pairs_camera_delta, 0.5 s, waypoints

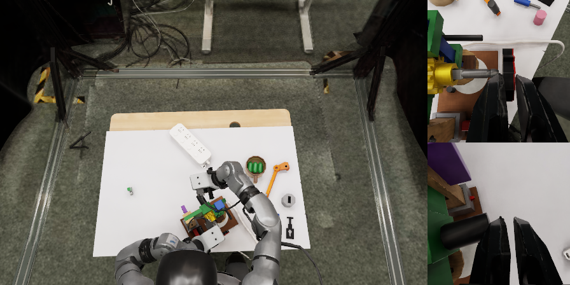R -53 166 1045, -61 45 65, -26 -89 37, 7. L 16 304 972, 61 -6 79, 50 80 -32, 10. Camera 1196, -1 -38 -92

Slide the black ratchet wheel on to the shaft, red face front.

R: position x=+0 y=+1 z=+0 rotation rx=-0.1 ry=+0.2 rz=+0.3 | L: position x=-4 y=-8 z=+1 rotation rx=+1.0 ry=-0.9 rz=-0.3 grip=-10
